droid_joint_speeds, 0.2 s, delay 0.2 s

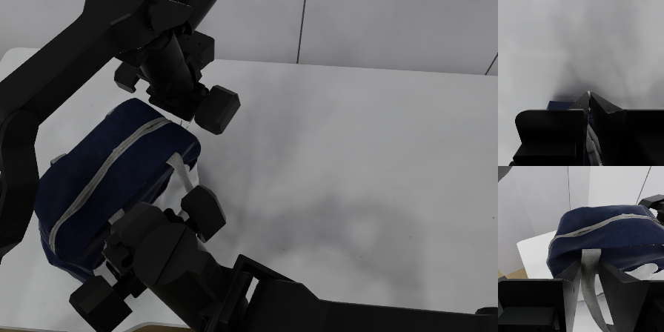R joints 71 92 52 20 20 6, 208 118 182, 61 72 -33, 77 -64 2, 16. L joints -28 131 134 -79 0 0, 433 75 140, 21 -10 -97, -47 -88 -1, 1. Camera -32 -49 673, 57 3 -82, 6 -100 0

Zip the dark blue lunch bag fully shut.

[0.01, -0.01, 0.00, -0.01, 0.01, 0.00, 1.00, 0.00, -0.20, 0.16, -0.31, 0.01, -0.01, 1.00]
